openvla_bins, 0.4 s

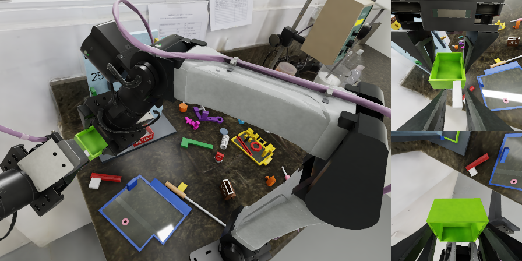R -195 17 443, -66 46 59, 60 80 5, 53. L -221 52 408, 36 -30 88, 61 79 2, 26. Camera 597, 20 -64 -74

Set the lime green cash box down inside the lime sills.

128 128 128 128 128 128 35 128 128 129 126 127 128 0
